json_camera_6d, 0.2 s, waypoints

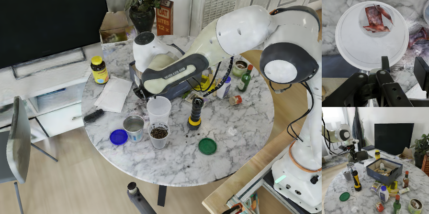R -47 -42 1139, 2 54 84, -89 40 -23, 35. Camera 1091, 0 -61 -79
{"arm": {"position": [-0.047, -0.042, 1.139], "rotation": [0.459, 0.742, -0.489, -0.888, 0.397, -0.232], "gripper": 0.035}}

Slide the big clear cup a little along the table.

{"arm": {"position": [-0.061, -0.009, 1.175], "rotation": [0.347, 0.746, -0.569, -0.935, 0.326, -0.142], "gripper": 0.035}}
